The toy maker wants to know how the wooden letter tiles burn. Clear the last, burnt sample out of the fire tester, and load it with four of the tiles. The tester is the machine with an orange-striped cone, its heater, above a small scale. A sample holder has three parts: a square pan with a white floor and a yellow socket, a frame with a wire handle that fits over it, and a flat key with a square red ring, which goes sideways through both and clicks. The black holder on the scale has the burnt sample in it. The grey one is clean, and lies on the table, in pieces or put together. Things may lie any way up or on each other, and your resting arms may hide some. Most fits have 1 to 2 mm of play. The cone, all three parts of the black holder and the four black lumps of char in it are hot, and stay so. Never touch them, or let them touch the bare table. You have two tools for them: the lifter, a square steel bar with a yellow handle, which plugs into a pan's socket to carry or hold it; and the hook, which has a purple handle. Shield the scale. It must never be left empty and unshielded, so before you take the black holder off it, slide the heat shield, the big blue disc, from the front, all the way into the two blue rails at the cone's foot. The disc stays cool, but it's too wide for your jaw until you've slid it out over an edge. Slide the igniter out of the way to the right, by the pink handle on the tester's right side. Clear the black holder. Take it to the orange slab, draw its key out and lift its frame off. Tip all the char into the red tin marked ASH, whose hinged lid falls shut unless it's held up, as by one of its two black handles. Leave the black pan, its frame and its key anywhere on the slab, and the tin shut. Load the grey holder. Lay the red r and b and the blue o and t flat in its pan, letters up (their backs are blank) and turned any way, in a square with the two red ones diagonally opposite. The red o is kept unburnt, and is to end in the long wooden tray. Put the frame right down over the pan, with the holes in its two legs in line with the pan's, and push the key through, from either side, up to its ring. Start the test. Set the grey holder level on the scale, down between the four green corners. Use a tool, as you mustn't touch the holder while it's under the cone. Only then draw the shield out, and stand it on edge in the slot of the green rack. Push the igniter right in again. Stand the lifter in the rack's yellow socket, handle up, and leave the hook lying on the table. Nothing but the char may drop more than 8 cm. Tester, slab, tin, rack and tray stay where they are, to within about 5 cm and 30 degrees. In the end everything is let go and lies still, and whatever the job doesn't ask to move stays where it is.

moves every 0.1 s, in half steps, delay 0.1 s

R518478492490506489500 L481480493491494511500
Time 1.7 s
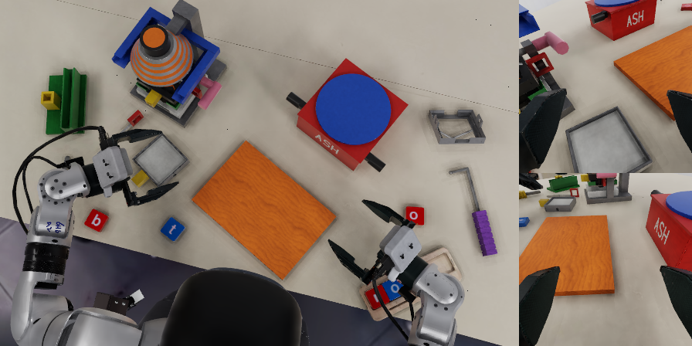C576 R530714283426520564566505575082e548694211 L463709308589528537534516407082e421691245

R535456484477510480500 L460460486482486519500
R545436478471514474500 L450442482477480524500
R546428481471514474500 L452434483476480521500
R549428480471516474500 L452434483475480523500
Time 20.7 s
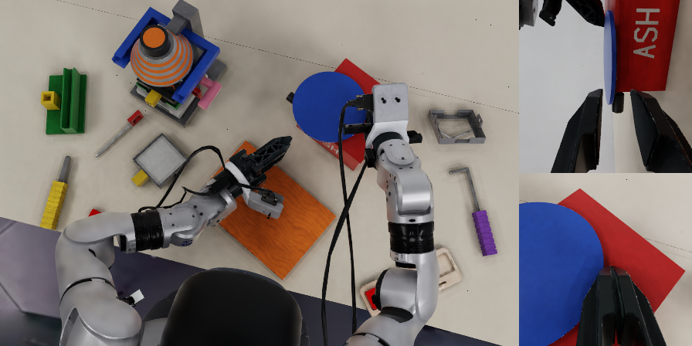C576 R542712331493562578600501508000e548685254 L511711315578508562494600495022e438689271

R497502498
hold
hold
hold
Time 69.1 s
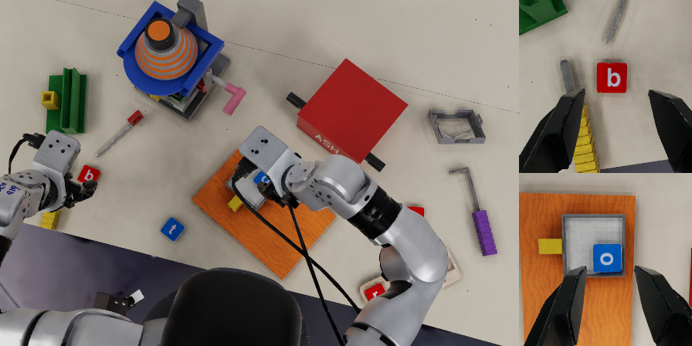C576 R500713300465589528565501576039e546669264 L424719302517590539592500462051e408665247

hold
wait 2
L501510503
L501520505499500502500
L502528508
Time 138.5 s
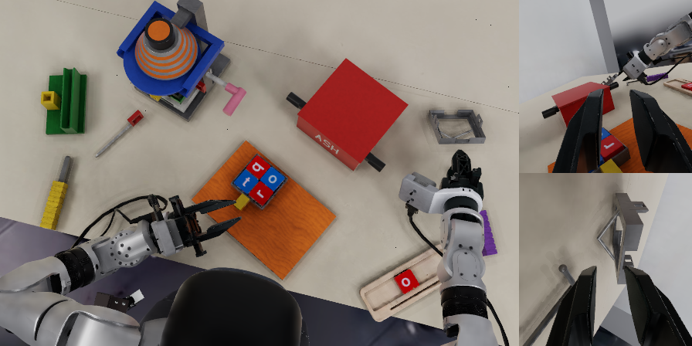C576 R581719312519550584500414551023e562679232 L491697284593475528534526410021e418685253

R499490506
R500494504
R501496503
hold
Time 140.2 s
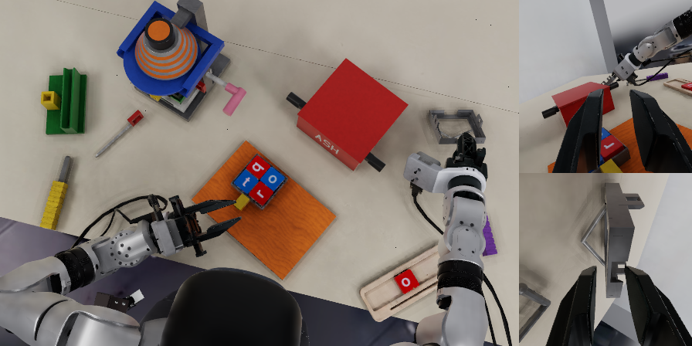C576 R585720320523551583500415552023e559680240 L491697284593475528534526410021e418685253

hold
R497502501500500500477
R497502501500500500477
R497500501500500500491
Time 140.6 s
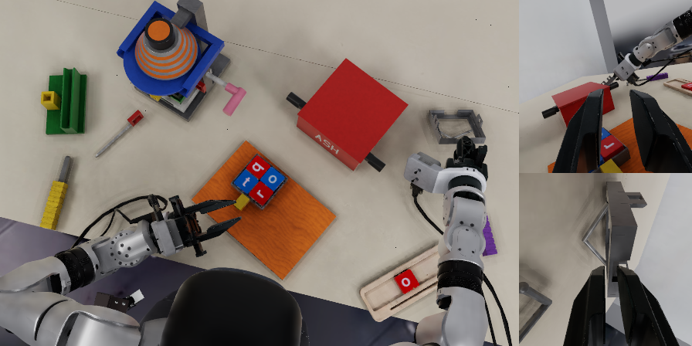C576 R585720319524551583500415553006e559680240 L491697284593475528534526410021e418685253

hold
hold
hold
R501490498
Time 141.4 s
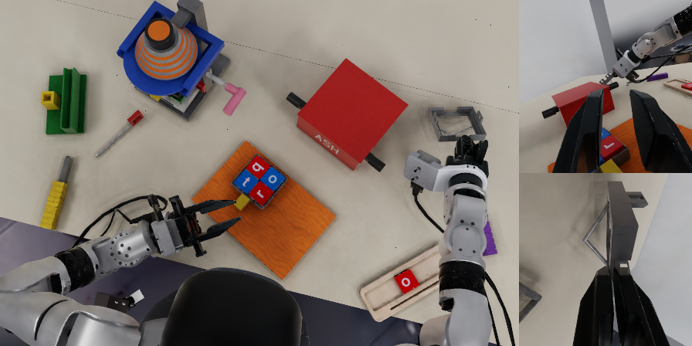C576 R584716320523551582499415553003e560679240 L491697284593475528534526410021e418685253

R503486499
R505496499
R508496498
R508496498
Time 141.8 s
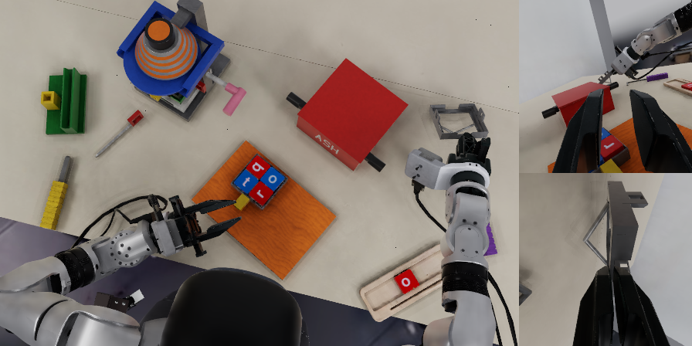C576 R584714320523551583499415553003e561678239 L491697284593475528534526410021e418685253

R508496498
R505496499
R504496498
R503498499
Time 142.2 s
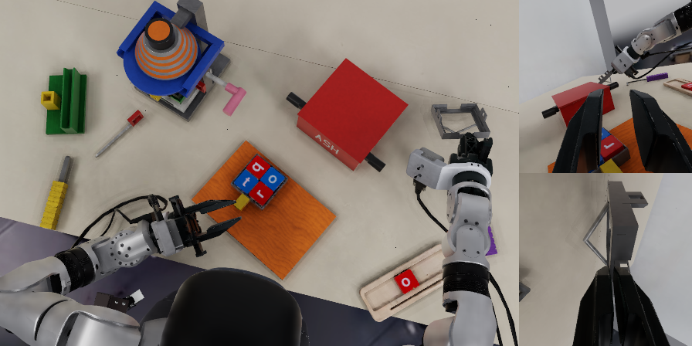C576 R584714320524551583499415553003e561678239 L491697284593475528534526410021e418685253

hold
hold
hold
R479482492504498514498 L530502508
R459466483505498526498 L557502517
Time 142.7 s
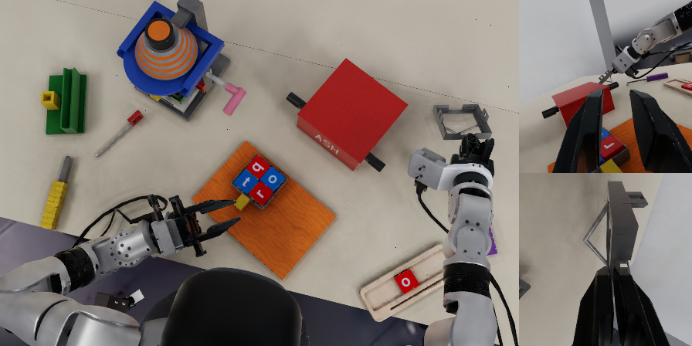C576 R584714319524551583500415553003e561677238 L491697284593475528535526410021e419685253

R456466484506498529498 L558502516
R449458484509498533498 L548500512
R443452478508500537498 L544496512
R455462483506500529498 L533494508
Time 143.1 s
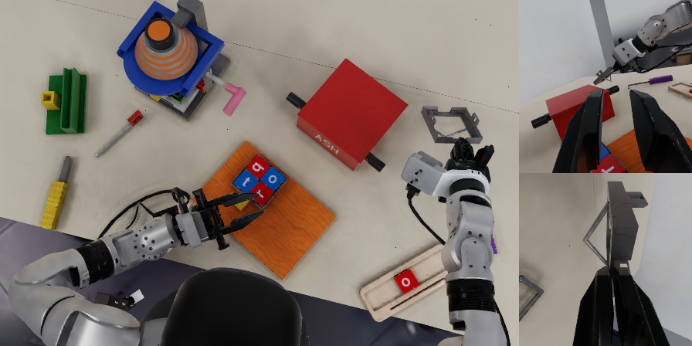C576 R578708315515552584515415550003e563675232 L500696287593475528535526410021e423689256

R450458487509498533498 L517498503
R447454480509498536498 L504498500
R457462482506498529498 L504496500
R452458483508498530498 L503494499
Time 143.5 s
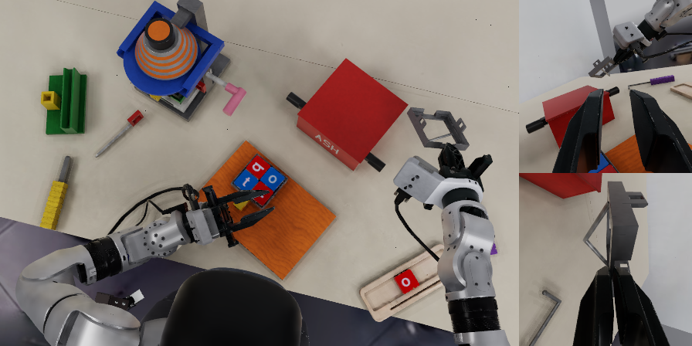C576 R569702312505551586532418547003e564672227 L503697288593476529535525410021e425690257

R447454480507500535498 L503496499
R456464481506500529498 L503496499
R450460482510498531498
R447460476509498536498
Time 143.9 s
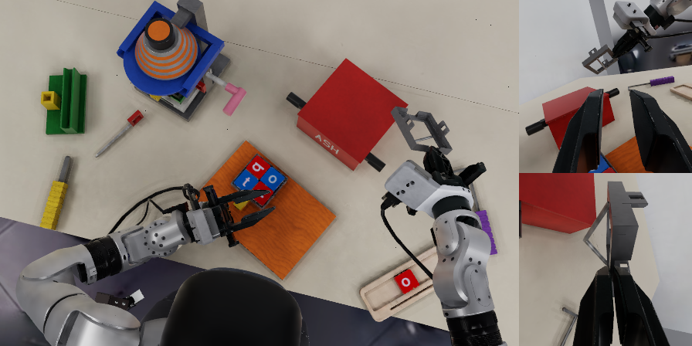C576 R561696309496548588547424544003e565671223 L503696288593475528534526410021e425690257

R434462470510498543498
R433464472513500545498
R434476470512500547498
R435486469510500546498
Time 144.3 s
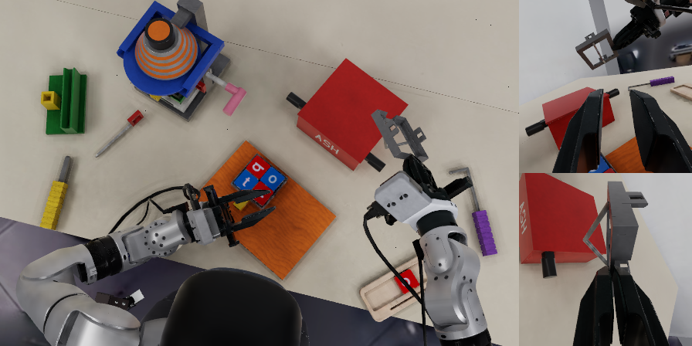C576 R550690304484540590565435540003e563673218 L503696288593475528534526410021e425690257

R435496469510498546498
R435506469510498546498
R436516467509498545498
R431520467511498544498
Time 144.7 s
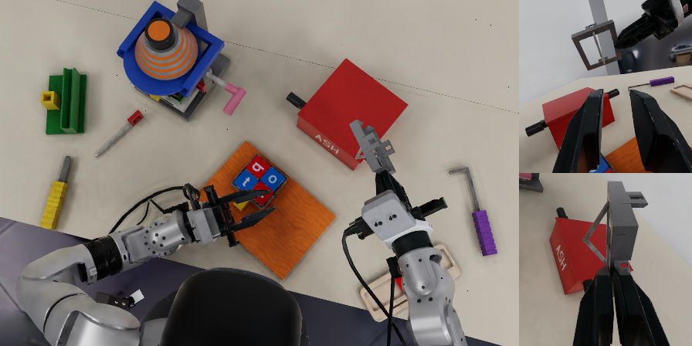C576 R539690299475529593581454536003e559681212 L503696288593475528534526410021e425690257

R429528467509496545498
R427528466510496546498
R433526468511496541498
R438524471509496536498e461520468
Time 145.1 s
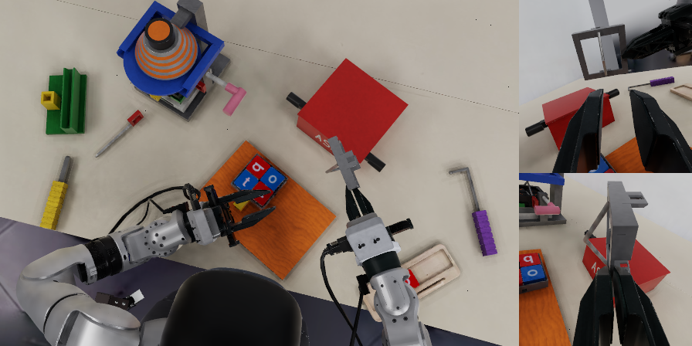C576 R528694294469515594591476534003e552689206 L503696288593475528534526410021e425690257

R449520477506496529498e470512476
R463514483502496520498
R470512484502496517498
R471514483503496515498
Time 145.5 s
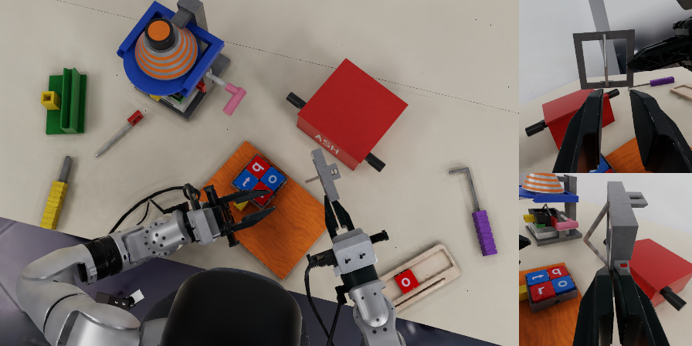C576 R521696291467507594594489534003e546692202 L503696288593475528534526410021e425690257

R469514482502498517498
R471512483501498514498
R471510485501496514498
R473510487501496514498
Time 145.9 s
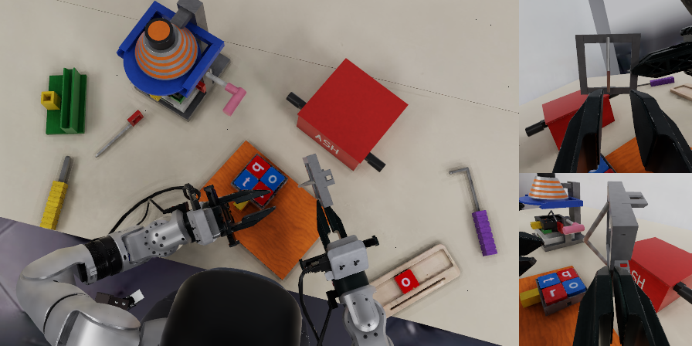C576 R518698289467502594594495533003e543693200 L503696288593475528534526410021e425690257

R474508485501496514498
R476508486500498512498
R479506488499498509498
R484504491499498506498
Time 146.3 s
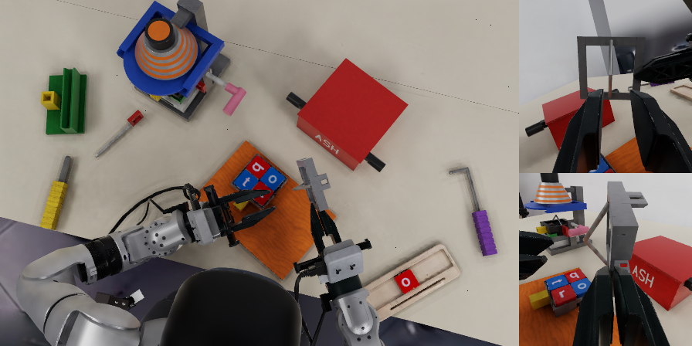C576 R516699288467499594594500533003e541694200 L503696288593475528534526410021e425690257

R486502492
R486502492
R486502492
R486502492
R490498494
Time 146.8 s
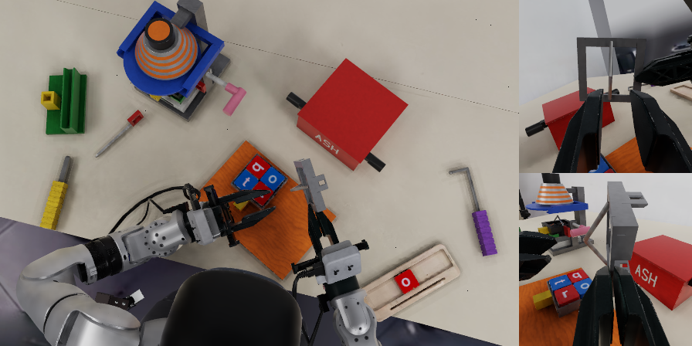C576 R515699288467499594594501533003e540694199 L503696288593475528534526410021e425690257

R493496496
R497498498
hold
hold
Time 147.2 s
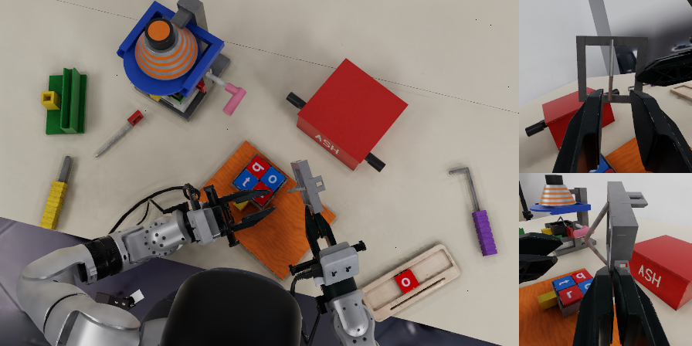C576 R514699288466499594594502534003e540694199 L503696288593475528534526410021e425690258

hold
hold
L510496503500502500500
L520494509
L525492512500504500500
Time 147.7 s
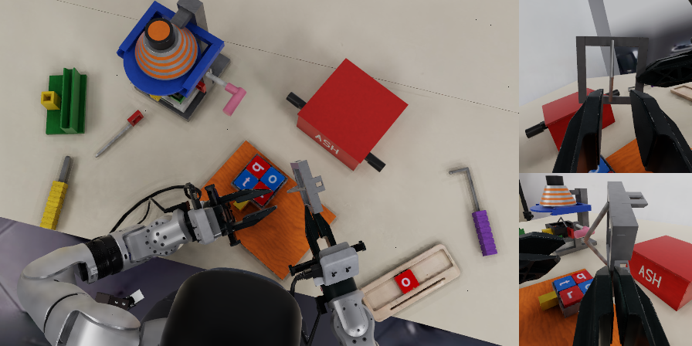C576 R514699288466499594594502534003e540694199 L504695288593475527534527410021e426690258

L522494513
L512500512
L511500509
L512500507
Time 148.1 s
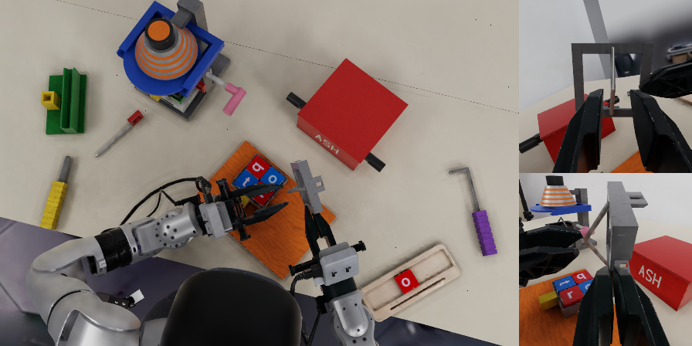C576 R514699288466499594594502534003e540694199 L508694289593475525532528409021e428690261

L512498507
L512498507
L513498510
L513496510
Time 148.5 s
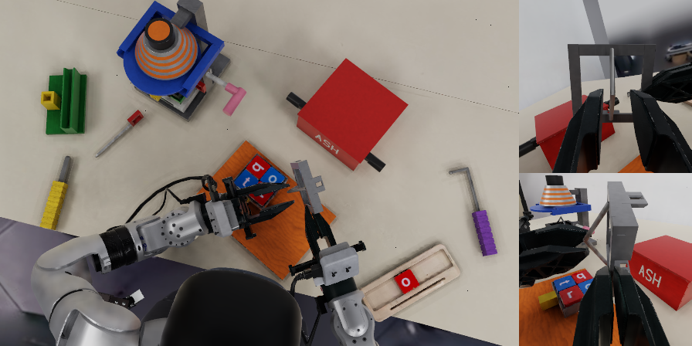C576 R514699288466499594594502534003e540694199 L511694290594475525531528409021e429691261

L507498509
L501500505
hold
hold
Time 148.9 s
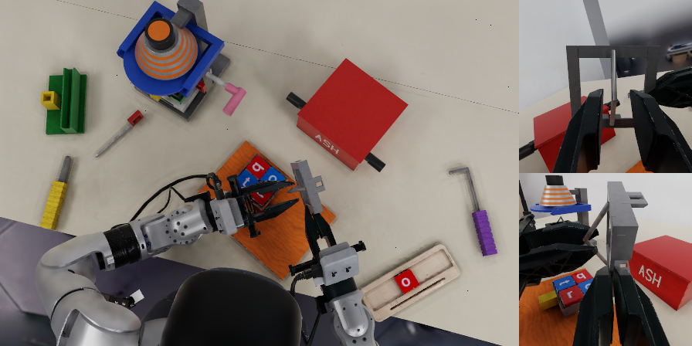C576 R514699288466499594594502534003e540694199 L512693290594475525532528409021e430691262

L500498504498500499479
L500498504498500499479
L499500502498500499492
hold
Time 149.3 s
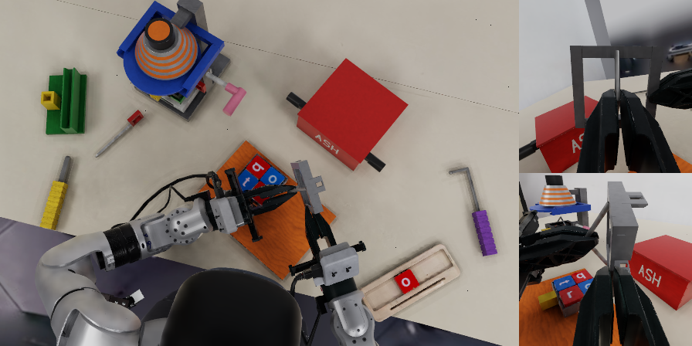C576 R514699288466499594594502534003e540694199 L512693291593475526532527409003e430691262

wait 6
R500498500500500500516
R500498500500500500516
R500500500500500500512
hold
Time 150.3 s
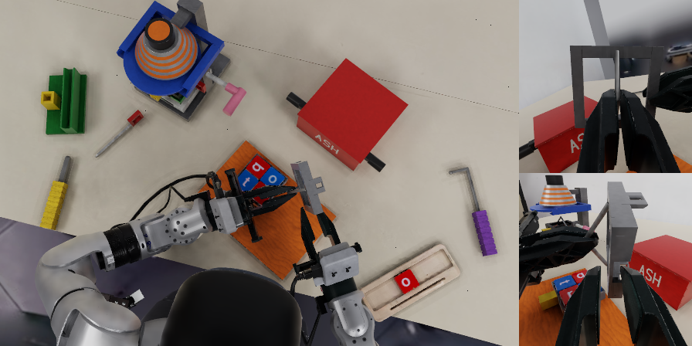C576 R514699288466499594594502534017e540694199 L512693291594475525532527409003e430691262

hold
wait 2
R506500482
R513500466
R523496458
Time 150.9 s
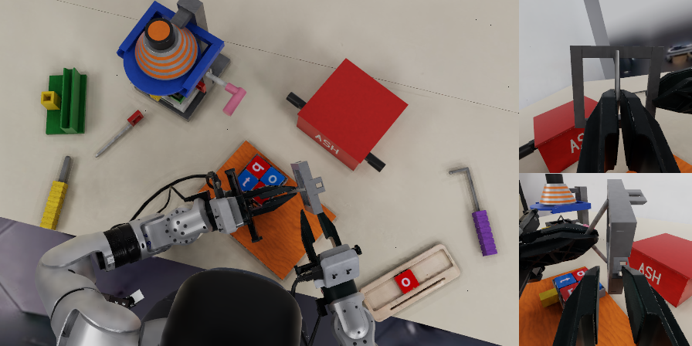C576 R515700286466500594594503534018e540693197 L512693291594475525532527409003e430691262

R526490464
R521490475
R525496489
R525498496
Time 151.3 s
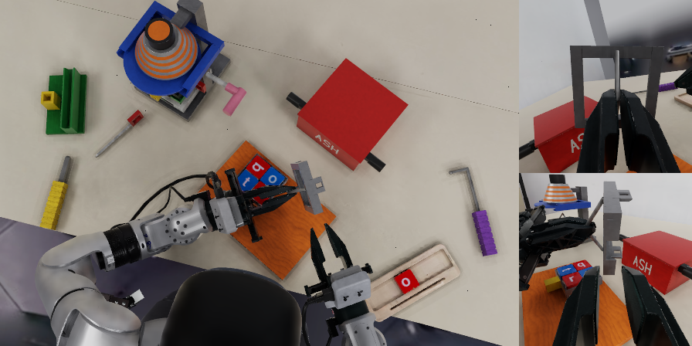C576 R518699280466499594594501534018e540688192 L512693291593475525532527409003e430691262

R527502497
R524502498
R523502500
R523502500
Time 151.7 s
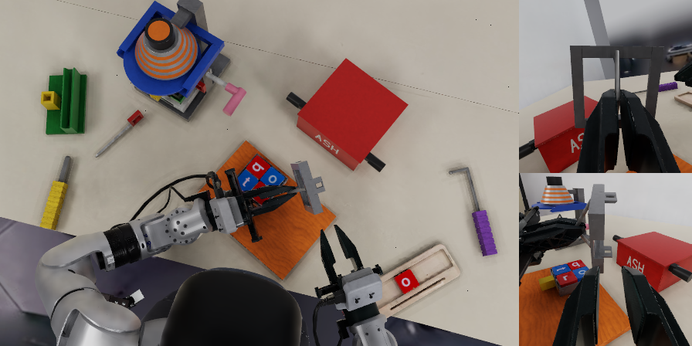C576 R522699279466498594594501534018e541687192 L512693291593475525532527409003e430691262

R522504499
R519502499
R513502501
R509502501
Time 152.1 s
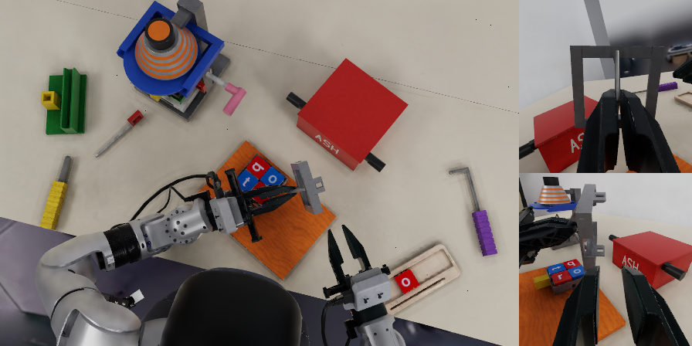C576 R525699279466498594594501534018e542686192 L512693291594475525532527409003e430691262

R505504499
R505504499
R504502500
R504502500
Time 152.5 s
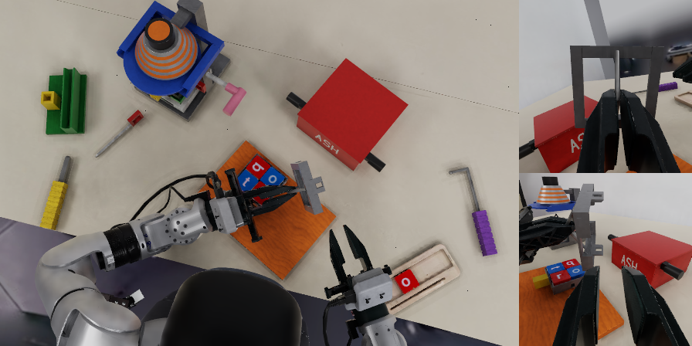C576 R525699279466498594594501534018e542686192 L512693291594475525532527409003e430691262

hold
hold
hold
hold
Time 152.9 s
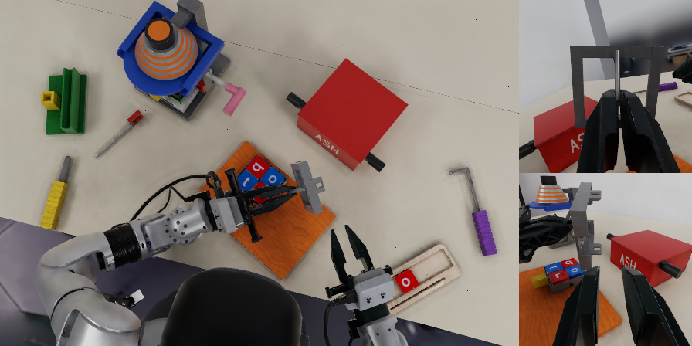C576 R526699279466499594594501534018e542686192 L512693291593475525532527409003e430690263

hold
L498504503503504515497
L494506506502510532497
L493508508502516540497
L494508506497516540497
L491512507497516540497
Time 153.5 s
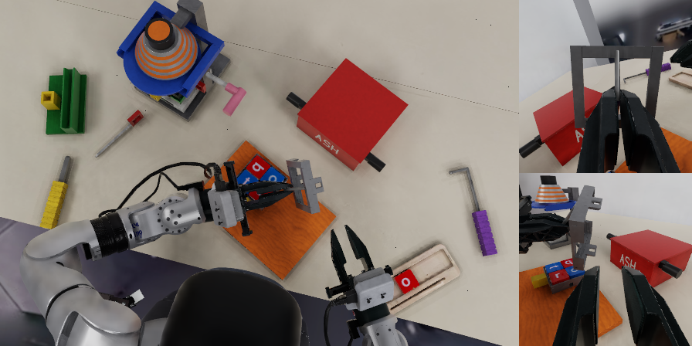C576 R526699279466499594594501534018e542686192 L511694292598492519520534408003e427685266

L491512507498516543497
L490512508498514543497
L489510507498514543497
L489512507498514543497
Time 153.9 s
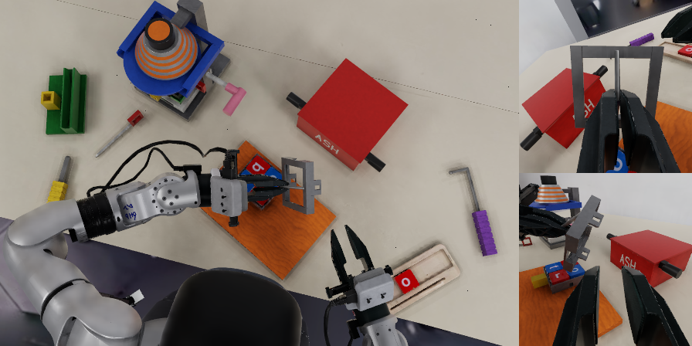C576 R526699279466499594594501534018e542686192 L509697293598518509501538408003e425676271

L488512509498514543497
L485512510500512544497
L483512513500512544497
L483510513500512544497
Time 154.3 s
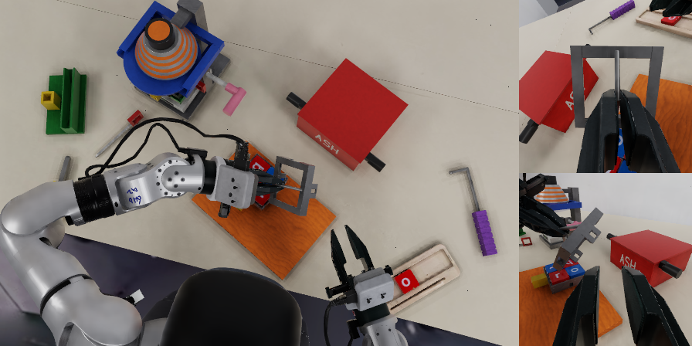C576 R526699279466499594594501534018e542686192 L508699293590543500482537409003e426669276

L482510515500512544497
L481512517500510544497
L483512518501510545497
L481510521504510544497
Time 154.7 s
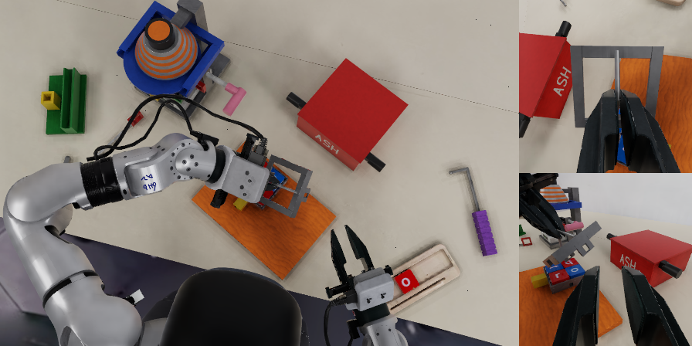C576 R526699279466499594594501534018e542686192 L505701294576565491464530412003e431663280

L480508523504510544497
L479508525504510544497
L479506525504510544497
L480506526506510545497
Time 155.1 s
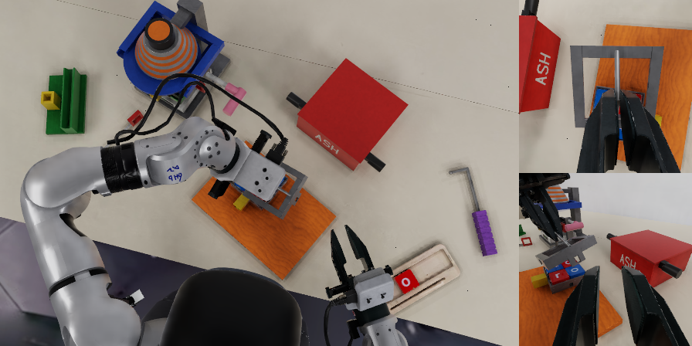C576 R526699279466499594594501534018e542686192 L503703294555582484448519417003e438658284

L479506527506510545497
L479510527505508542497e548490512
L479514527505506538497e543496509
L488508525506502525497
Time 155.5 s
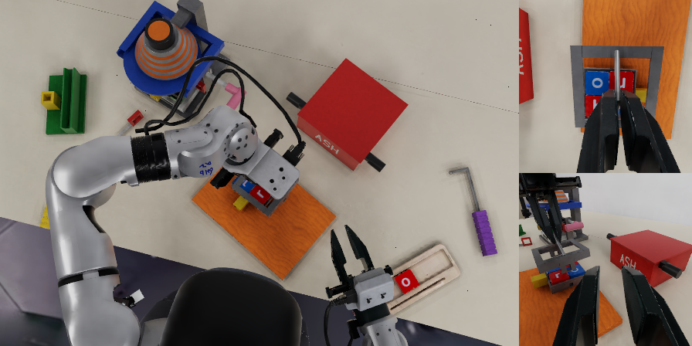C576 R526699279466499594594501534018e542686192 L500706295529594481437504423003e446655287

L493504524507498511497
L496504519505496503497
L501506514
L502508513
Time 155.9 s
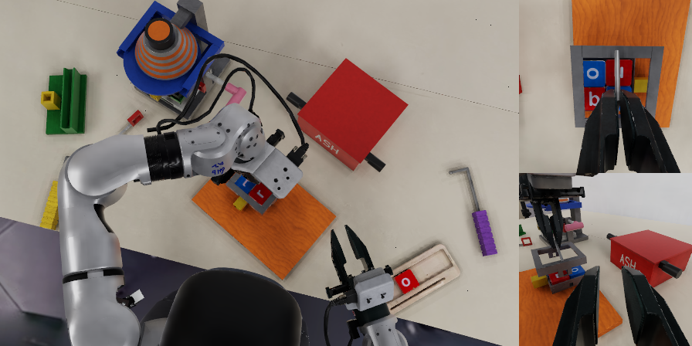C576 R526699279466499594594501534018e542686192 L498709297521596481436499424003e450656287

L503508515
L503504515
L503500515
L502494513
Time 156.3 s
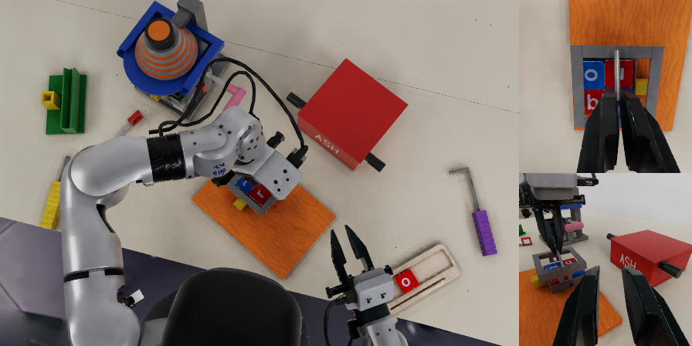C576 R526699279466499594594501534018e542686192 L498711297521596481436499424003e450657287

L502494513
L502492513
L501492514
L502492513
L501494510
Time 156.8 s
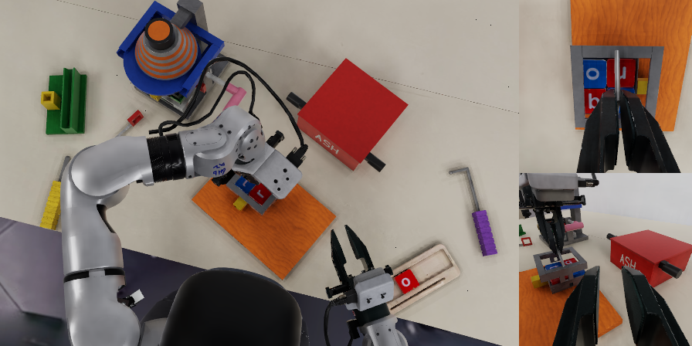C576 R526699279466499594594501534018e542686192 L498711297521596482436500423004e450657287

L501494505
L502496501
hold
hold
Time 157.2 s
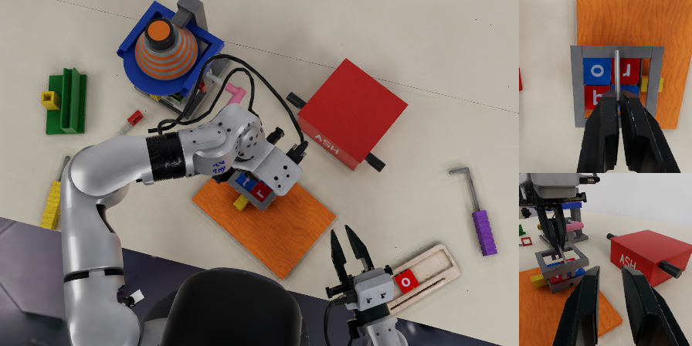C576 R526699279466499594594501534018e542686192 L499710298522596483437501423004e450657287

hold
L500504504
L499508506
L499508506
L500508500
L499508497
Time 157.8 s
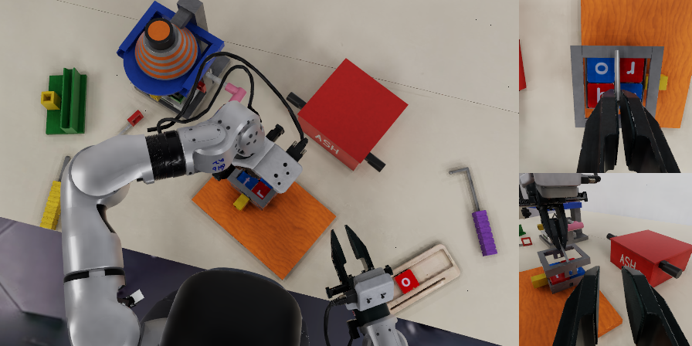C576 R526699279466499594594501534018e542686192 L499710300522596484437502423004e450657287

L498508496
L498506496
L498506496
L498504496
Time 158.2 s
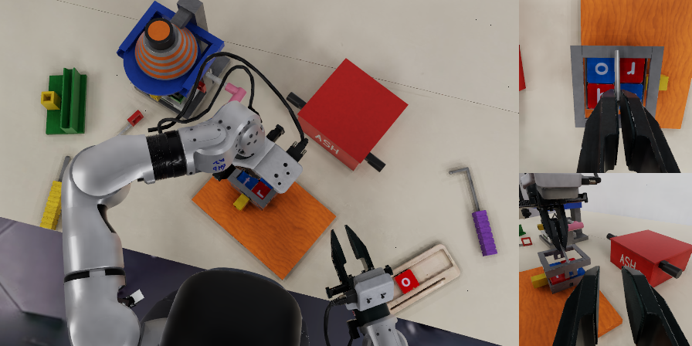C576 R526699279466499594594501534018e542686192 L499711299522596484437502423004e450657287

L498504499
hold
hold
hold
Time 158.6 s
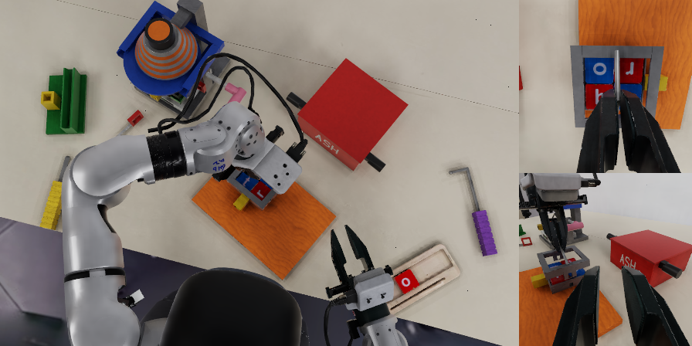C576 R526699279466499594594501534018e542686192 L498711299522596484437501423004e450657287

hold
L500502500501500503497
L500506500
L499510502
L499510502
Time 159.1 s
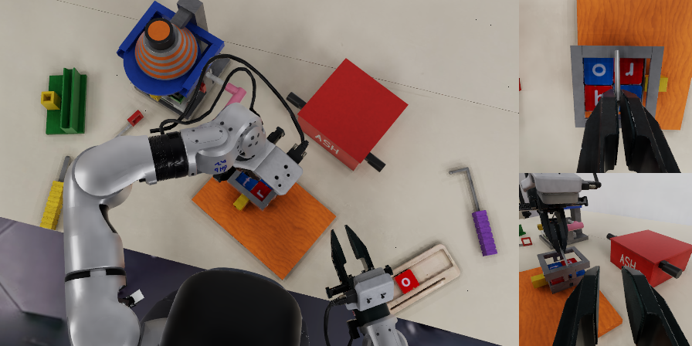C576 R526699279466499594594501534018e542686192 L499712299521596483436500423004e451658287

L500512500
L500514500
L502510501
L502504501
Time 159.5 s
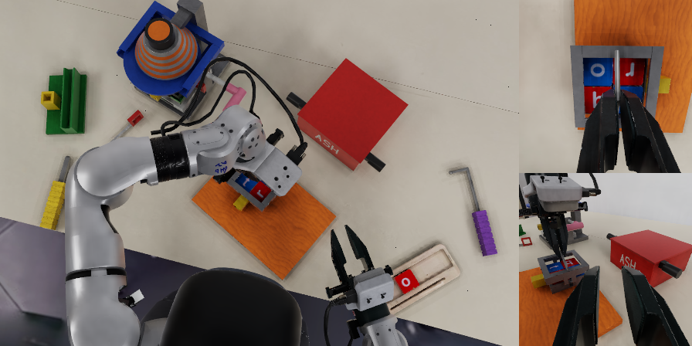C576 R526699279466499594594501534018e542686192 L498714299520596483437500423004e451659287

hold
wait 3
L500502500
hold
hold
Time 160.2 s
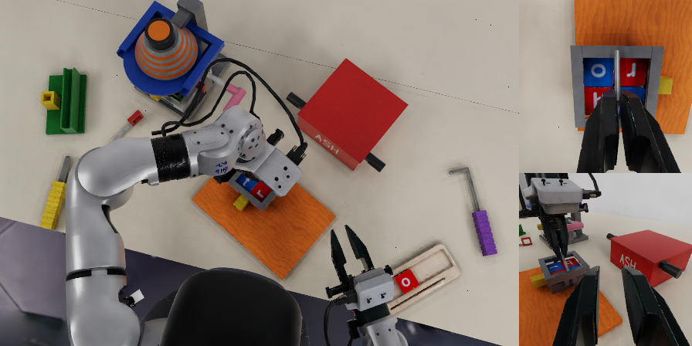C576 R526699279466499594594501534018e542686192 L498715299520597484437500423004e451659287

L500504500
L500510500
L500512500
L499514502
L499508502
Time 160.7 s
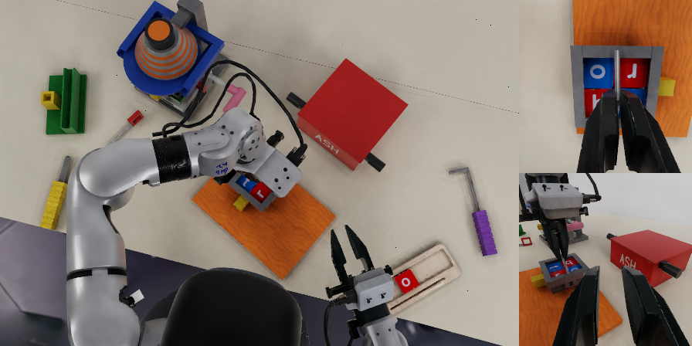C576 R526699279466499594594501534018e542686192 L498716299520596484436500423004e451660287

L500504500
L500500500501500498515
L500500500501500498515
L500500500500500500511
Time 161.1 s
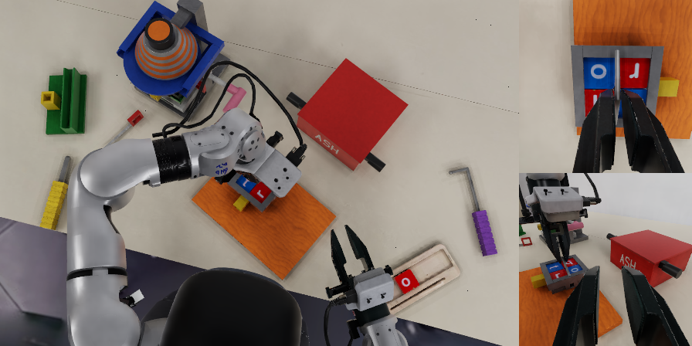C576 R526699279466499594594501534018e542686192 L498717299521596484437501423011e451660287

hold
hold
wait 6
L497474501
L494446503
